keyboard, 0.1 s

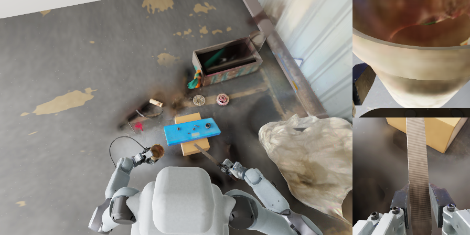R 287 1415 237, -49 79 38, 63 2 77, 24. L -171 1496 333, 57 71 41, 50 9 -86, 94. Camera 1561, -1 92 39, 100 1 0

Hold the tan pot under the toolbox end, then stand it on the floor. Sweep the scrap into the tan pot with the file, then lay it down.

R> d3 r9 w20 e5 x24 L> a5 w17 k1 j3 x41
